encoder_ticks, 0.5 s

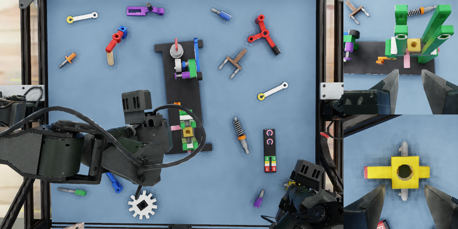R joints 52 99 54 -50 -16 -107, -234 -335 32, -10 -24 -97, -94 35 1, 45. L joints -10 98 85 -48 -9 -13, -47 42 195, 7 -51 -85, -99 -11 -1, 27. Camera 4 2 697, -2 3 -100, 0 -100 -3
2640,3178,2668,1481,1871,832,45,1934,3159,3011,1500,1943,1896,27

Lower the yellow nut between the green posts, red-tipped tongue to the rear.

2646,3187,2661,1497,1870,839,45,1934,3159,3011,1500,1943,1896,28
